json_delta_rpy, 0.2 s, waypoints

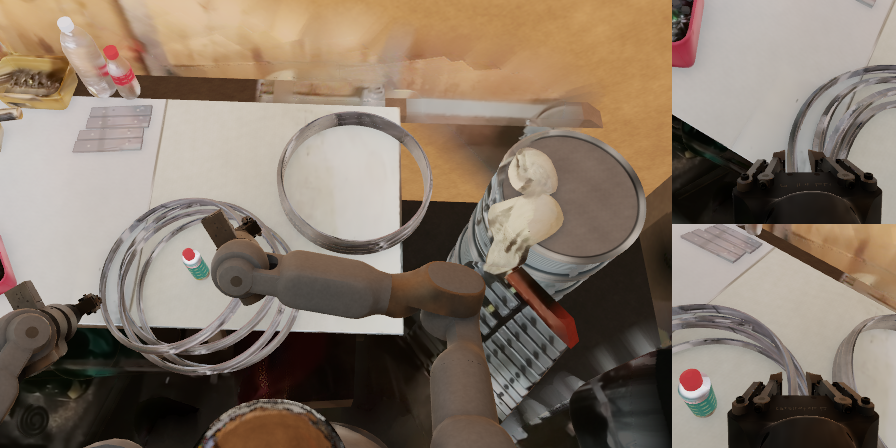R 518 161 143, 63 16 -76, 48 -85 21, 28. L 353 464 72, 47 4 -88, 48 -85 21, 28. Camera 28 -41 1259, 40 -1 -91, 3 -100 2

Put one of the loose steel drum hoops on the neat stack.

{"right": {"position": {"x": -3.9, "y": -8.6, "z": -31.8}, "rotation": {"roll": -0.1, "pitch": 0.3, "yaw": -0.2}, "grip": 0.00}, "left": {"position": {"x": -6.6, "y": -8.2, "z": -31.7}, "rotation": {"roll": -0.2, "pitch": 0.4, "yaw": 0.1}, "grip": 0.00}}
